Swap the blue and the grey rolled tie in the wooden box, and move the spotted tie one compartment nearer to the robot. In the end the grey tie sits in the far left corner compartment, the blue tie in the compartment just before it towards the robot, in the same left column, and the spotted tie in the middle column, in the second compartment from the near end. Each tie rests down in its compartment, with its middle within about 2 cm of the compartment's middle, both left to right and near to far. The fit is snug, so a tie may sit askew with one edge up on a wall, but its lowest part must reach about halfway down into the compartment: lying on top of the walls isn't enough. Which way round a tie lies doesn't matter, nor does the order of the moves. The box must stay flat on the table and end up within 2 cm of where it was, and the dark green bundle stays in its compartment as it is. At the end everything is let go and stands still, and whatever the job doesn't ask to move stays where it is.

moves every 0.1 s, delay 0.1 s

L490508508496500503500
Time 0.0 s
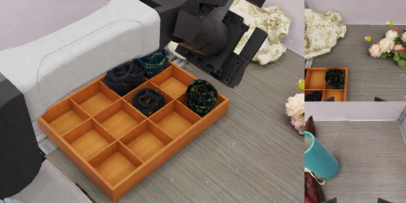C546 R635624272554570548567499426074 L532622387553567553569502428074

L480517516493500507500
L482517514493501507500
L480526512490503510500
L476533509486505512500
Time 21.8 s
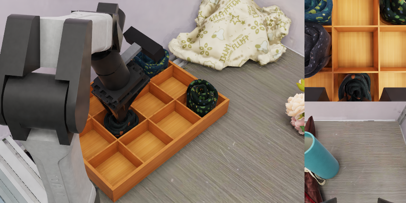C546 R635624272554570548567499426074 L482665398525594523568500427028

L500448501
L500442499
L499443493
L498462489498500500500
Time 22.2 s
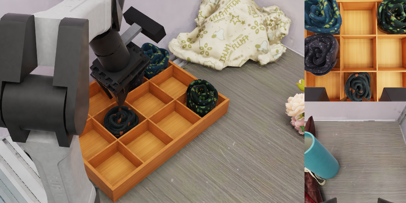C546 R635624272554570548567499426074 L483651402525593526568502427028

L498481488496500500500
L498493487495500501500
L499494490496500501500
L499493493
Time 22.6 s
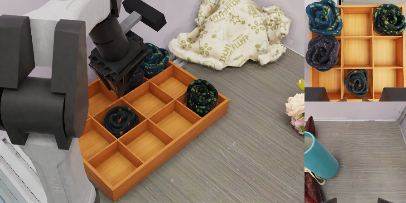C546 R635624272554570548567499426074 L483648400525594524568500427028

L498493495
L498493496
L499492497
L499492497
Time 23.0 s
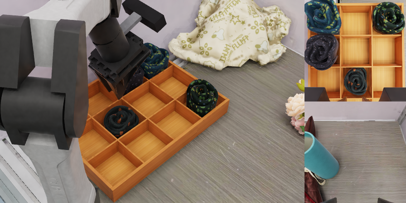C546 R635624272554570548567499426074 L483648399525594523568500427028

L499492497
L499492497
L499492497
L499492497
L498492498
L498492497
L499493498
L499493499
L499493500
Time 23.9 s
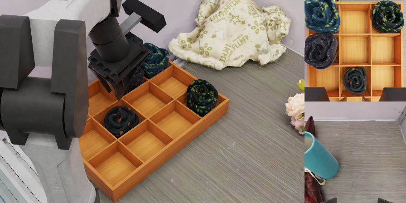C546 R635624272554570548567499426074 L483648399525594522568499427028

L499493500
L499493500
L499493500
L499493500
L499494500
L499496500
L499498499
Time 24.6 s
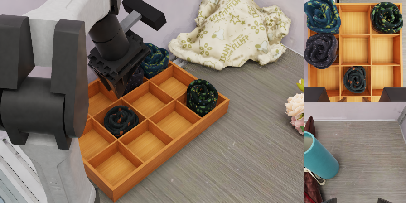C546 R635624272554570548567499426074 L483647399525594522568499427028

L499498500
L499498500
L499498500
L500498500
L499498500
L499498500
L499498501
L500498500
L499498501
L502498516505499500540
L506498530508498501540
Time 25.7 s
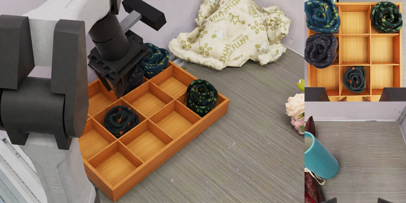C546 R635624272554570548567499426074 L483647399525594522568499427040

L506498531508498501534
L508500542511498501512
L508501546512497501500
L508500545512496501500
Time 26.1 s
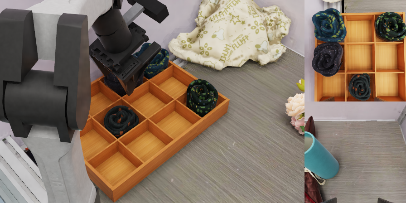C546 R635624272554570548567499426074 L485646407526592528568503426073

L508499549514496502500
L509498551515496502500
L508499545513496502500
L507502544512496501500
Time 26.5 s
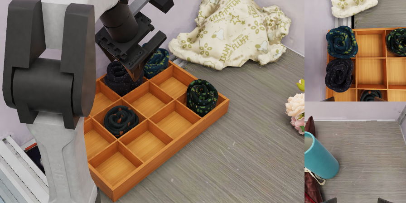C546 R635624272554570548567499426074 L488646419525589538568511428073

L505505540511496501500
L504506535510496501500
L501510526507496501500
L499512518505497501500
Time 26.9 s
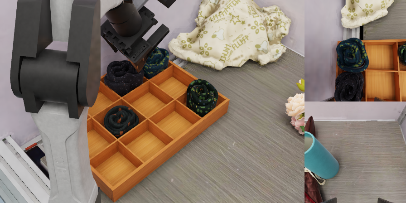C546 R635624272554570548567499426074 L489647426525586544569516429073

L498515512503498501500
L497518508502498502500
L496521505
L495523502499498502500
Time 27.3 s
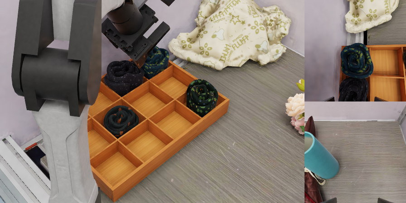C546 R635624272554570548567499426074 L489648429525585547569518430073

L496515502499498502500
L497508502500497502500
L498507502501498502500
L496507503501497502500
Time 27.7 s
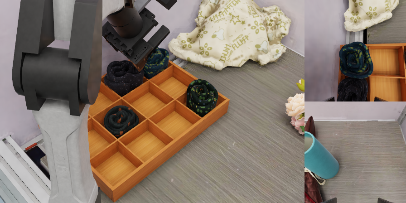C546 R635624272554570548567499426074 L489649429525585546569518430073

L496507503501497502500
L497507503501498502500
L497507503
L497507503
L497507503
L497507503
L497507502
L498507500
L499505499
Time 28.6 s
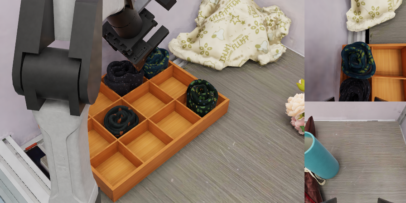C546 R635624272554570548567499426074 L488650429523585548570520431073

L500503500
L501503500
L501502499
L501503499
L501503499
L501503499
L501503499
L501503498
L501503498
L501503498
L501502499
L501502499
L501510501498498499500
L500516502498497499500
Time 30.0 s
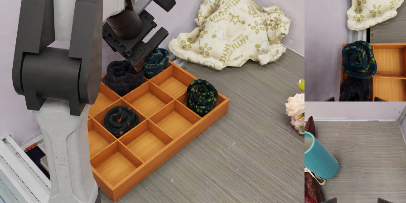C546 R635624272554570548567499426074 L488651430523585548570520432073

L500517502498497500500
L499515502
L498511503500499500500
L499506504
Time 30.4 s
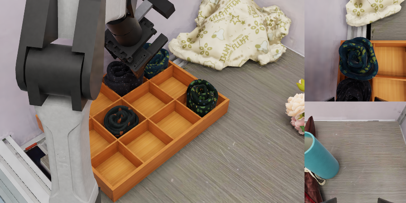C546 R635624272554570548567499426074 L488656430522586546571518432073

L498507503
L498508503
L498508503
L498509503
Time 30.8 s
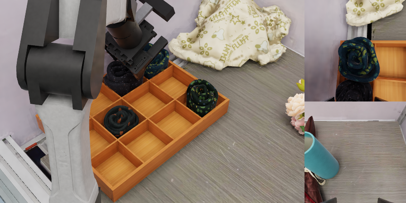C546 R635624272554570548567499426074 L488658430522586547571519433073

L498509503
L498507502
L499505502
L499503501
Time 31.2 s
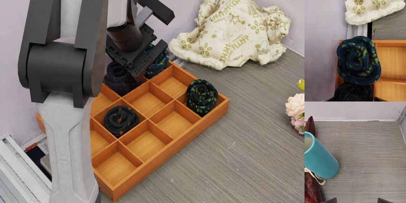C546 R635624272554570548567499426074 L488660431522585547571519433073

L499502500
L498502500
L498502500
L498502500
L499501500
L499501500
L498501500
L498501500
L498501500
L498501500
L498501500
hold
L500501500500501500495
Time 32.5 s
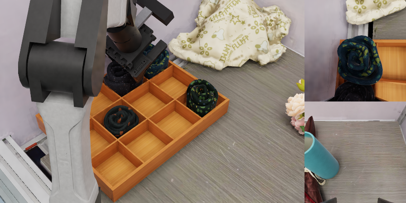C546 R635624272554570548567499426074 L487661431521586547572519433073

L501500499500501500495
L501500500500501500495
L501500499500501500495
L501500499500501500495
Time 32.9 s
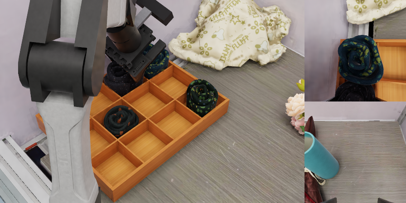C546 R635624272554570548567499426074 L487661431521586547572519433069

L501500499500501500495
L501500499500501500507
hold
hold
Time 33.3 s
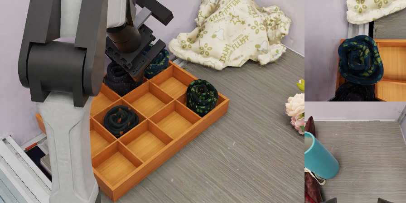C546 R635624272554570548567499426074 L487661431521585547572519433067

hold
L500486500501501500500
L499472500502502500500
L499456500
L498439499
L507433490503500498500
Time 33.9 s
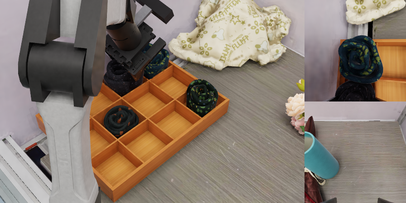C546 R635624272554570548567499426074 L487658431521586546571519432067

L516433480503499498500
L524450468503498497500
L531466462501498497500
L531481461500497497500
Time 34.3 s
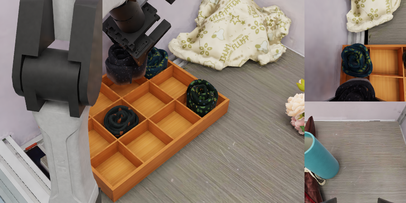C546 R635624272554570548567499426074 L493643426524584548570519431067

L526492458497496498500
L522496457496494499500
L521493457497494499500
L523488458499494498500
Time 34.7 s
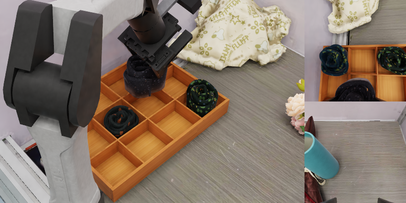C546 R635624272554570548567499426074 L502645414525587543569515429067

L524486459500494498500
L522486463500494498500
L522488463500494498500
L522490462499493498500
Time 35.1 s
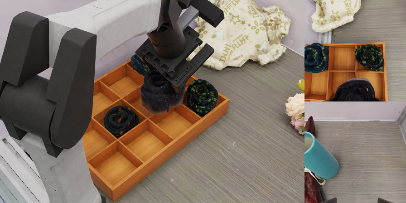C546 R635624272554570548567499426074 L510644403526587542569514428067

L521491462499493498500
L523492464500493497500
L524494466502493497500
L523495470502493497500
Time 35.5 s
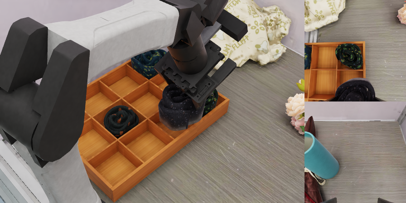C546 R635624272554570548567499426074 L520645391527588540568512428067

L523501472502493497500
L523505475502492498500
L524509476502492499500
L519504486503493498500
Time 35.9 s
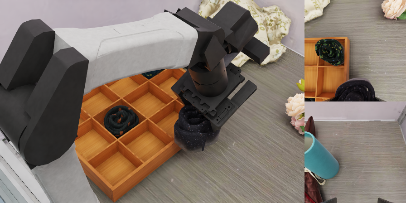C546 R635624272554570548567499426074 L527649380525589538568512428067

L514511495503493497500
L508517501503493497500
L506520501503494498500
L508514502503495497500
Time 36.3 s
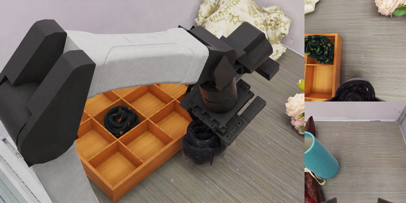C546 R635624272554570548567499426074 L529654377524589539570512430067

L510508503504496496500
L510505505504496495500
L508505505504497496500
L507506504503497497500
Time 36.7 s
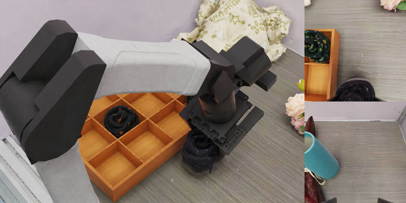C546 R635624272554570548567499426074 L530659377523589540571512431067

L507505504503497497500
L507503503503497497500
L507496504503497496500
L507490504503498496500
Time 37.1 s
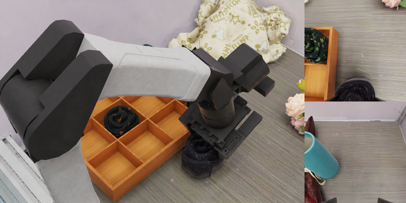C546 R635624272554570548567499426074 L530662377523589540571513431067

L507489504503498496500
L506490504503498496500
L506490504503498496500
L506490504503498496500
L506490504503498496500
L506490504503498496500
L506490504503498496500
L505490503503498497500
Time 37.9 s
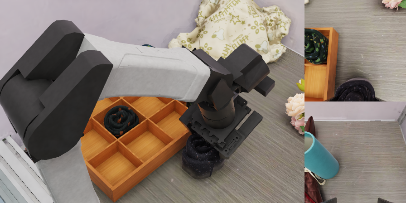C546 R635624272554570548567499426074 L530662377524588541572512431067

L505491503502499497500
L504491502502499497500
L504491502502499497500
L504491502502499497500
L504491502502499497500
L504491502502500498500
L504491502502500498500
L504491502502500498500
L504491502502500498500
L504491502502500498500
L504494502502500498500
L503498502
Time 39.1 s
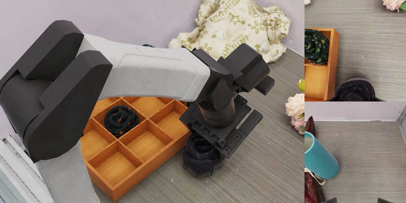C546 R635624272554570548567499426074 L530661378524587542572512432067

L501502501
L500506501
L499508500
L497509499
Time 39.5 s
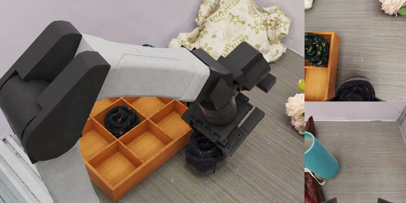C546 R635624272554570548567499426074 L532661379527586543573512432067

L495509497
L494509497
L494509497
L494509497
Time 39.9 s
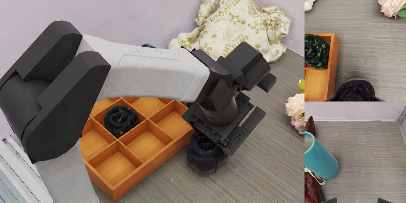C546 R635624272554570548567499426074 L532661379527586544573512432067

L494509496
L494509496
L494509496
L494509496
L494508496
L494509496
L494507497
L496505498
L496505498
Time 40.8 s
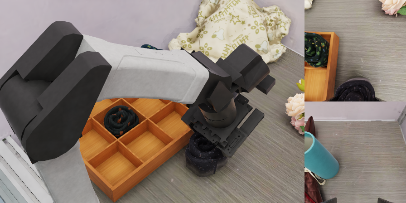C546 R635624272554570548567499426074 L531662378526586543573512432067

L496505498
L496505498
L496505498
L496505498
L496504498
L498502499
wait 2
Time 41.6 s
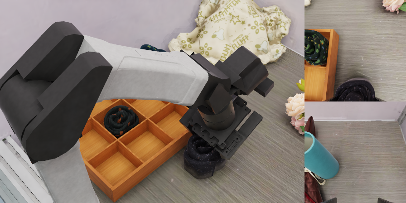C546 R635624272554570548567499426074 L531663378526587543572512432067

L499500500500500500514
L500500500500500500507
L499500500500500500506
hold
hold
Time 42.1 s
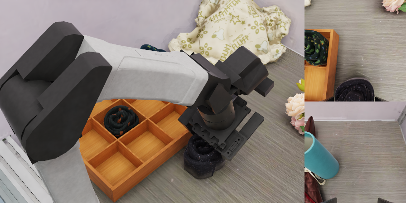C546 R635624272554570548567499426074 L531663378526587543572512432075

hold
L501491499500499499500
L502480498
L503469497
L504460497
L504457495
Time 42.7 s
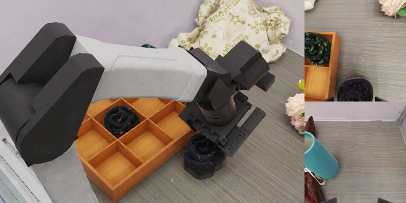C546 R635624272554570548567499426074 L532656378528585544573511433075

L500459493
L495477492498500504500
L493493493497500505500
L492503493496500506500
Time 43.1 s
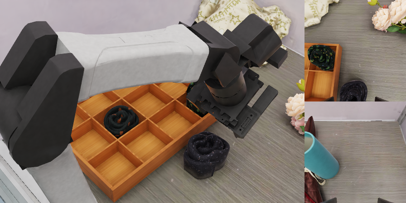C546 R635624272554570548567499426074 L534647378530584546573511433075

L493504494496500505500
L495503495497500504500
L496502496497500504500
L496502496497500503500
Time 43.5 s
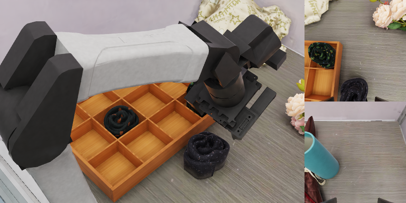C546 R635624272554570548567499426074 L533647378528585545573511433075

L496502496497500503500
L497502497497500503500
L497502497497500503500
L497502497497500503500
L497502496497500503500
L497502497497500503500
L498501497498500503500
L499501498
hold
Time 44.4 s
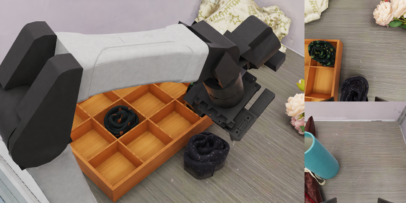C546 R635624272554570548567499426074 L532647377527585544573512433075

hold
hold
L492501511497500503500
L484502524497500505500
L486502523497501504500
